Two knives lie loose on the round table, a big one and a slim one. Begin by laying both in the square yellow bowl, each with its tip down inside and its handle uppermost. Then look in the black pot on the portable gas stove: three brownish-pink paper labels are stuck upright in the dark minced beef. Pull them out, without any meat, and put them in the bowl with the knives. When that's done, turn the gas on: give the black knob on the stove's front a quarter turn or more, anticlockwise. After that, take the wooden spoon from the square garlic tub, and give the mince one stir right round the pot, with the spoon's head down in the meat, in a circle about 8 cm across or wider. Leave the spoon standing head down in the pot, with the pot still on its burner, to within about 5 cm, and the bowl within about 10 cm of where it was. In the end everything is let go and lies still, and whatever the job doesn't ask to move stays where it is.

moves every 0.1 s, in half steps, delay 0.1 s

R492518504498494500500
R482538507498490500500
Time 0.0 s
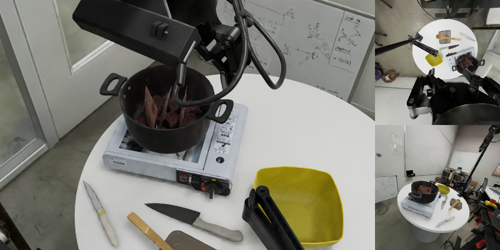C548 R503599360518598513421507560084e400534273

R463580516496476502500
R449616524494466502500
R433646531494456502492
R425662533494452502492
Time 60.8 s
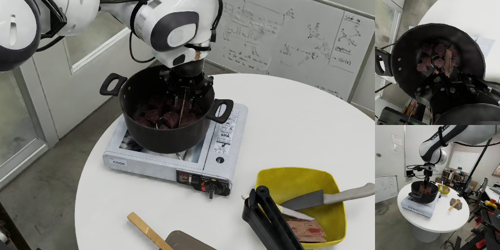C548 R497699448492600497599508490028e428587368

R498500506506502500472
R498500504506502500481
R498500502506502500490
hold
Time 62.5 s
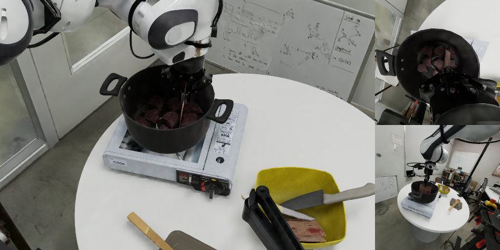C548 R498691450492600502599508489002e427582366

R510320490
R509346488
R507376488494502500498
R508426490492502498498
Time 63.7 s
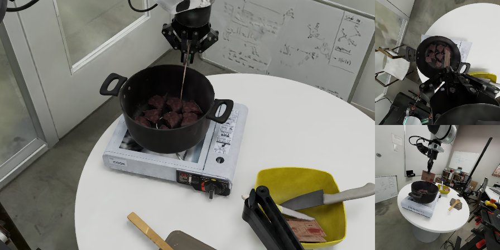C548 R499663448492600501599509489002e426570360

R504498504
R504502502
R506504500
R506504500
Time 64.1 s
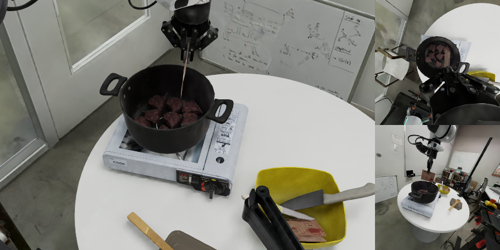C548 R499663449492600501599508489002e426571361

R504502500
hold
hold
hold
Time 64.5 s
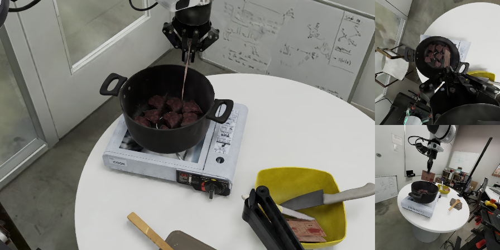C548 R500663448493600500599507489002e427571361

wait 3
R511498485502506502498
R523494469502512502498
R549490434504530504498
R566486403506544508498
R581482376510556510498
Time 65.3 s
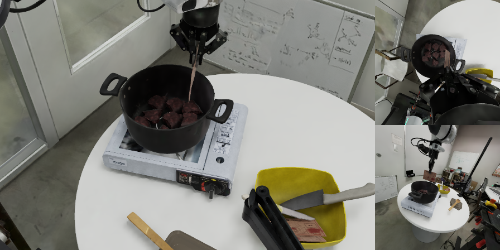C548 R508663442494600500598506479002e428569359

R588478362517564511498
R588482356519570511498
R586488354521574511498
R582500358521576511498
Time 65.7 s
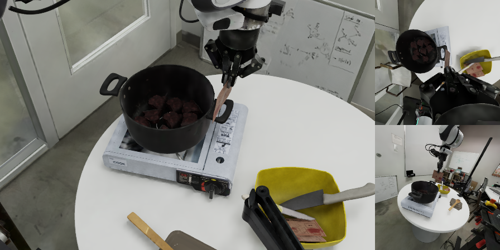C548 R525660420491599505586510449002e433564355

R582510360520576509498
R582526364518578509498
R584540368518580507498
R583564376518580507498
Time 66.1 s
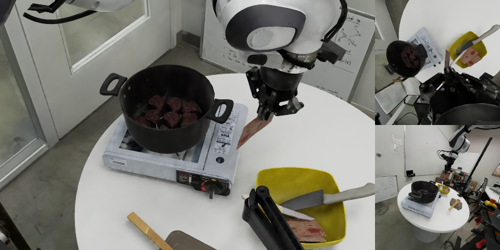C548 R541662398491598515560517422002e439562350

R581586384516580505498
R574616399514578505498
R568642413512576503498
R559658427510568504498
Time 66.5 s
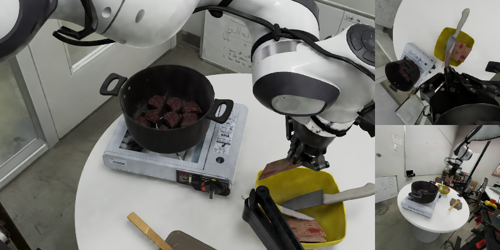C548 R554678378495596526522526406002e449567349

R555666435508564502498
R544644452504550502498e547586524
R537620466504538500498e537580522
R529590487502524496498
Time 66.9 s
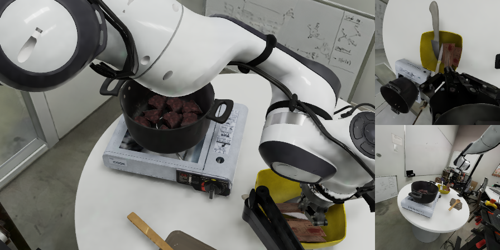C548 R558698370497596529500529404002e456577351

R524570499502516494498
R520542505502510494523
R516520505502508494523
R516506503502508494522
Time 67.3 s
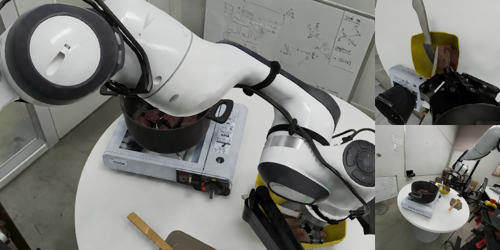C548 R559707369498596528497528404017e458584353

R516500503504508494513
R514500501504508494505
R512500499504506494500
R508502500502506496500
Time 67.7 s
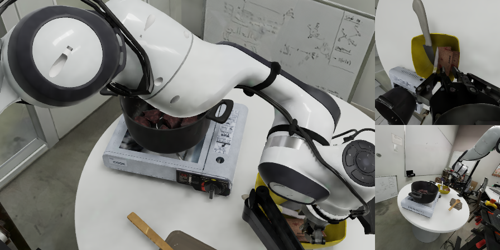C548 R561706370500596529495529404026e458584353

hold
hold
R496498502
R496496500
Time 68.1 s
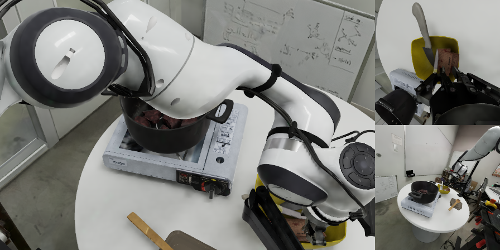C548 R562707370502596529494529404026e459584353

R496496500
R496496500
R496496500
R496496500
R496496498
R496496498
R496498498
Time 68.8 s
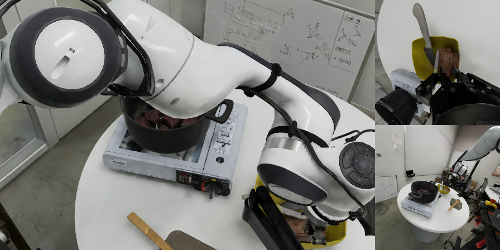C548 R562707370502596529494529405026e459584353

R496500498
hold
hold
hold
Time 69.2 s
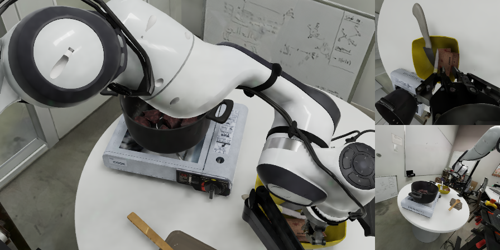C548 R561706370502596530493530405026e458583353

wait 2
R498478496500494498500
R498456492498492498500
R488438505493466488500
R481428517487442479500
R470440535483422473500
R464456548479412467500
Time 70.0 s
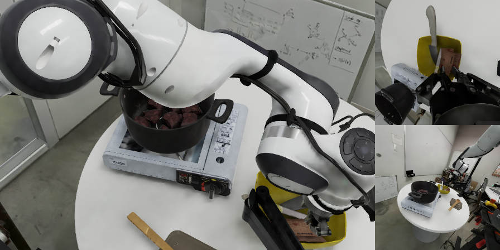C548 R561698373504596528515527405026e454579353

R462474552476406463494
R464482550476404463494
R462486546476404461493
R460484544476404461500
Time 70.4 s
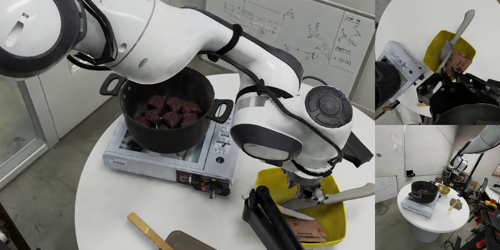C548 R554694385512597522565509425019e444574357

R450480538478402461495
R438478537480402461500
R421480528480404461495
R407482520482404461500
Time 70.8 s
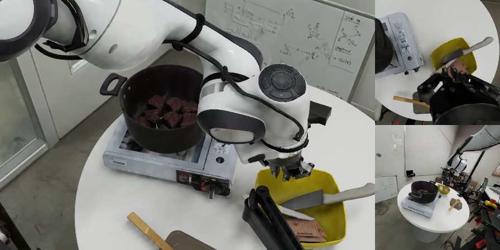C548 R547693391521596520590489458014e437571358

R404494510482406459500e460434466
R408504502480408457500e478442465
R426512493480416459495
R449510488483436469495
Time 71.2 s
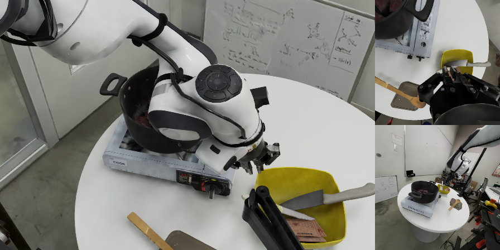C548 R531695394533592522593464508009e431565355

R469508487485444473500
R485506489487454477500
R489512488487452477500
R492514492489456476500
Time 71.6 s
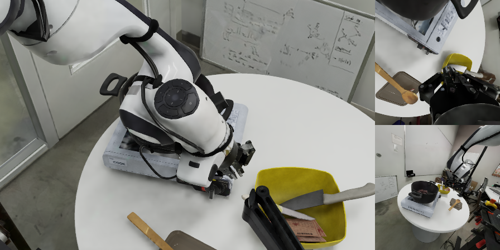C548 R526697392538589524585456530007e429563355

R488522497485448471500
R494518502487456473500
R490532504482444463500
R484542505478430455500
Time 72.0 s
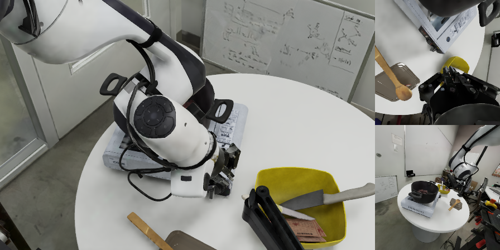C548 R520699391541586529570450550007e423566358

R484552503474418447495
R486556503469414441495
R494558508469412439494
R503558516471412437500
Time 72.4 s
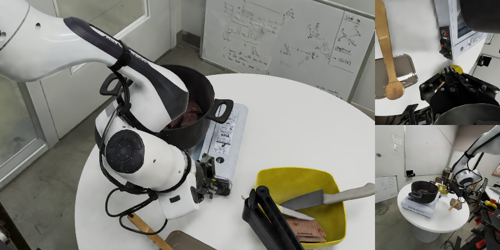C548 R512709390546581536534446577002e405580365

R525550525478430449500
R544542534484450459500
R552520536491468472500
R550500540497478480500
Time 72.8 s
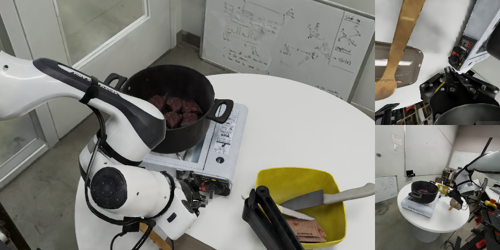C548 R511719389550577541503451587001e391598369

R544486540501484486500e492550504
R538480538503488488500e494534502
R532480537503490488500
R528482537504490490500
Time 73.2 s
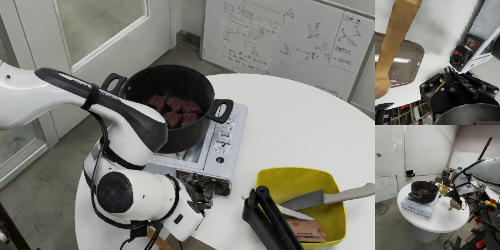C548 R513719390550576542500451587001e390603370

R521486529502492492500
R513494517500494494500
R506500508
hold
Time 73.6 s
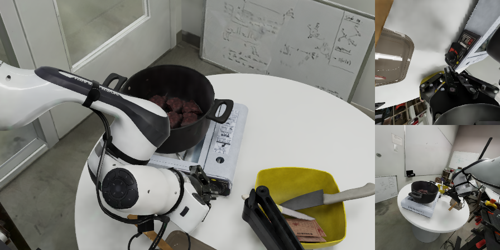C548 R516717394552573544495451587001e389605370

hold
hold
hold
hold
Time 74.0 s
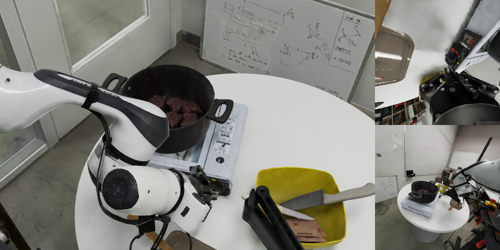C548 R516718394552573544494452587001e390607370

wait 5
R510510506
R525524511
R533534521
R541544526
R529542525
R513538521
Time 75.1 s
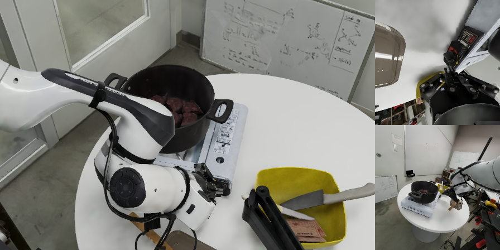C548 R520719398552572546494450586001e392608371

R495530514
R482522509
R476516503496506500500
R472508501496506500500
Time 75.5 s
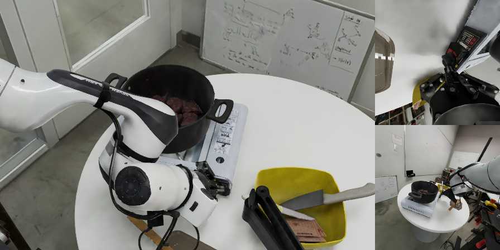C548 R519721401551573546494450586001e393610371

R468508501496506500500
R466508502
R464516502
R462524502
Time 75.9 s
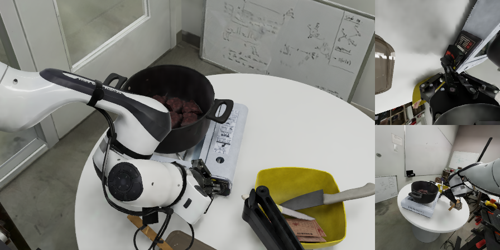C548 R517721401552572545494450587001e391610371

R464534500e474524493
R470540497e478530493
R476536495
R482534493
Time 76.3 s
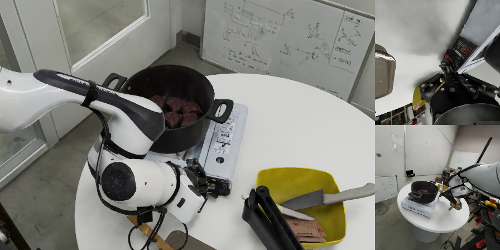C548 R514722402552572545494450586001e389610370

R486532491
R490530490
R492526492
R492526492
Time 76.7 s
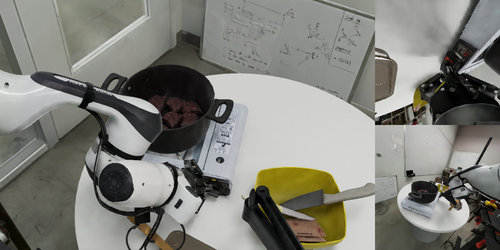C548 R513723402552572545495450586001e388612370

R494526492
R496524492
R502514494
R506502496
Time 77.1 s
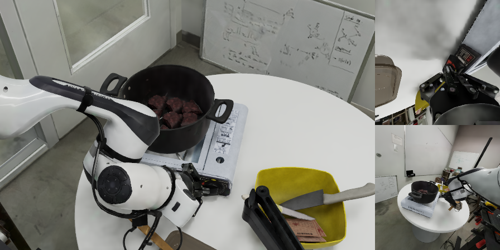C548 R511726402551573545495451587001e387613370

R500500500500500500500
R500500500
hold
hold
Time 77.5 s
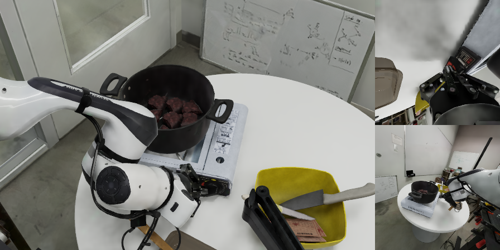C548 R510727402551574544495451587001e387614369

R506494500
R506492500e502496500
R504494500e502498500
R502496500e500498500
R502496500e500498500
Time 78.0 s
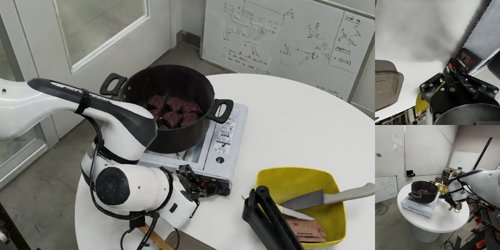C548 R510728402551574545496451587001e387614369

R502496500
R502496500
R502496500
R502496500
R502496500
R502496500
R502496500
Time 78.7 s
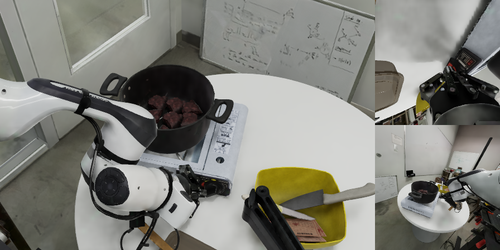C548 R510728402551574544496450587001e387614369

hold
hold
hold
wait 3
R490480490500500502500
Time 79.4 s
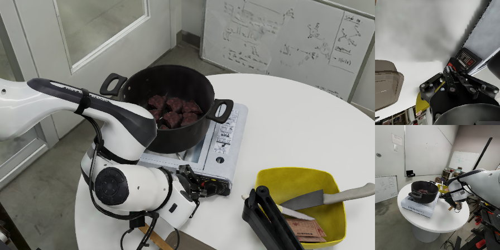C548 R510727402551574544495451587001e386613369

R477464481
R453448470493510518514
R428438463488520535506
R415440470484528549510e553306486
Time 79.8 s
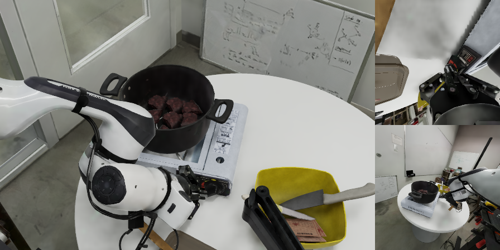C548 R508724398551577539499455589011e387607369

R407444478487532559500e591286478
R409454482489536563511
R415460482491540562506
R417462480493542560512
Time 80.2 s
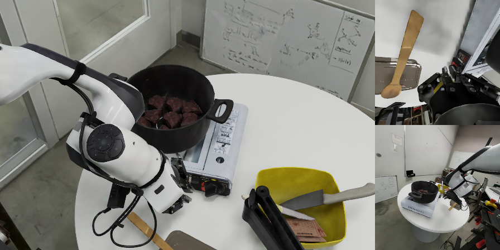C548 R498718393535592520527470591019e397584366

R415462480493544558506
R409466474488546553513
R398470464484550547507
R388480459473548529515
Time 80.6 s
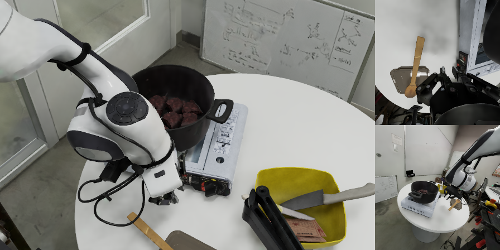C548 R492714391520597511549481585029e404571362

R384484451463546514511
R394488451456538492513
R404492450451530476507
R426500447446524462510
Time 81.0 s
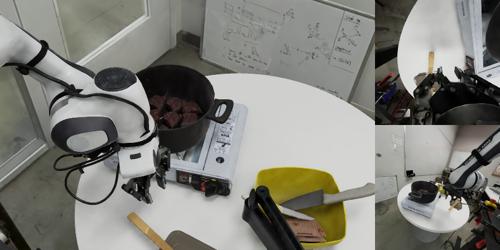C548 R476710389519598490564496577046e389571357

R445506442442522453505
R479518441450518456506
R506526446460516462500
R524522457473512473500
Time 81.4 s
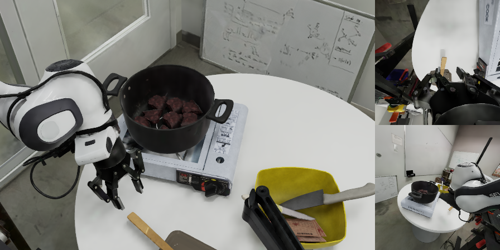C548 R468713385533590471567499574052e371581354

R528510465481512483500
R519502473488510493500
R507496480490510496500
R499494482492510500500
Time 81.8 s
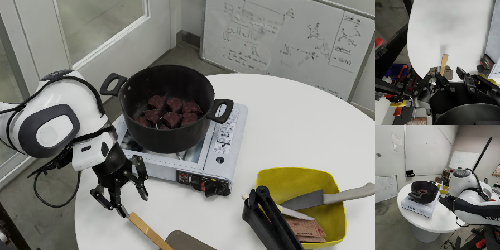C548 R472715382539586467567498574052e366589355

R495494482492510500500
R495496484494508500500
R495500488496506500500
R498502492
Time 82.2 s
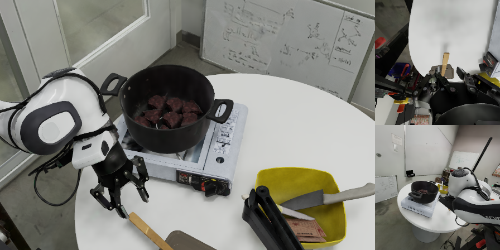C548 R471714380538585463570500571052e366589355

R498502496
hold
hold
hold
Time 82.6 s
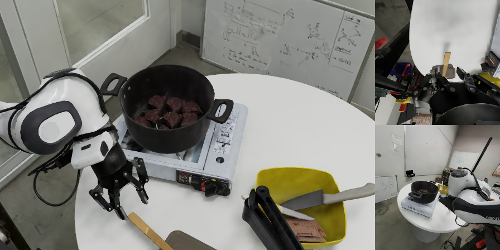C548 R471714380538585462571500571052e367590356

R508520492
R515540483
R523562475
R533578473
R533576477
R531568483
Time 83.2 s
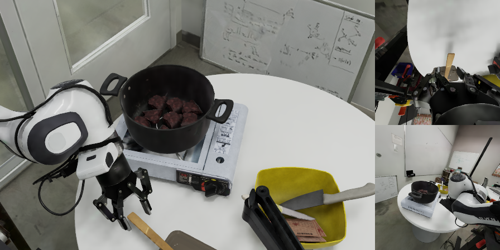C548 R474722375536584460572502569052e370592358

R524546493504494498500
R516528501504494500500
R510516506504494500500
R506512506504494500500
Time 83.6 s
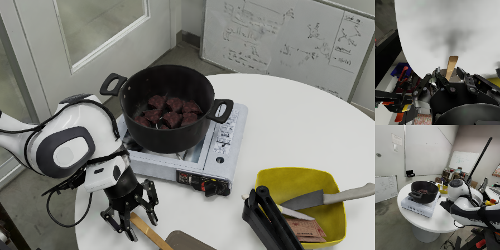C548 R476726374537584460572501569052e372596361

R504510504504494500460
R504510502504494500460
R506508502504494500460
R504506500502496500460
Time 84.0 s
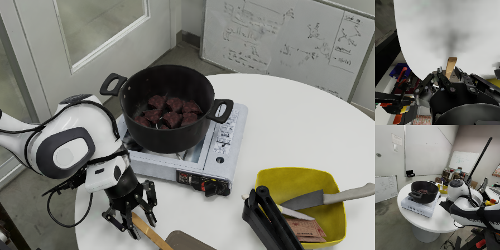C548 R476727374537585462571501571028e372597361

R504502498502498500468
R500500498500500500477
R498500498500500500478
R498500498500500500478
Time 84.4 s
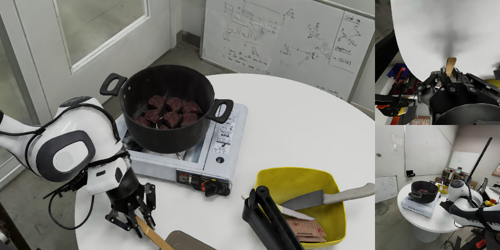C548 R477727374538585463570500571023e371597360

hold
R498476498
R498452498
R496398502502500502490
R492348506504502504490
R481312519511502516490
R471298527515502523490
